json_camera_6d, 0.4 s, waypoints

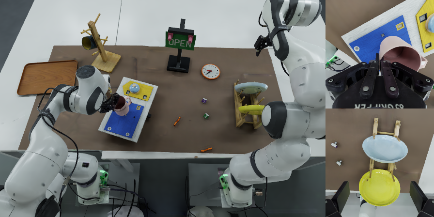R 506 -259 991, -1 58 81, 100 -1 1, 88. L -256 2 1049, 7 40 91, 69 -68 25, 5. Camera 1145, 0 -44 -90
{"right": {"position": [0.506, -0.259, 0.991], "rotation": [-0.016, -0.813, 0.581, 1.000, -0.009, 0.014], "gripper": 0.088}, "left": {"position": [-0.256, 0.002, 1.049], "rotation": [-0.722, -0.613, 0.322, 0.689, -0.682, 0.246], "gripper": 0.005}}

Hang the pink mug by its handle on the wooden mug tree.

{"right": {"position": [0.506, -0.259, 0.991], "rotation": [-0.016, -0.813, 0.581, 1.000, -0.009, 0.014], "gripper": 0.088}, "left": {"position": [-0.291, -0.128, 1.120], "rotation": [-0.799, -0.441, 0.409, 0.439, -0.892, -0.104], "gripper": 0.000}}
